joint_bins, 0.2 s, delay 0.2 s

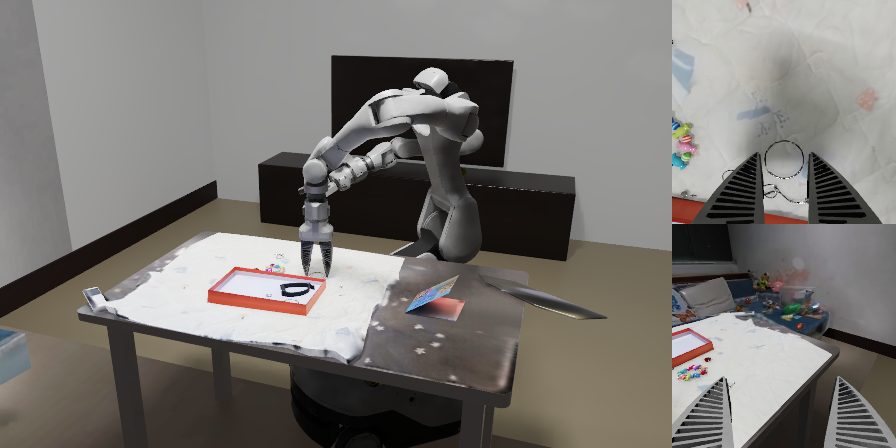R joints -144 3 8 -167 5 -25 7, 354 -244 157, 93 4 -37, 3 -100 -1, 119. L joints -40 30 130 -114 -40 41 -43, 429 100 16, 0 0 -100, -91 41 0, 55. Camera 955 1754 808, -32 -88 -34, -94 34 0

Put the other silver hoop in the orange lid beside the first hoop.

128 128 128 128 128 128 128 253 128 127 128 129 129 127 127 83
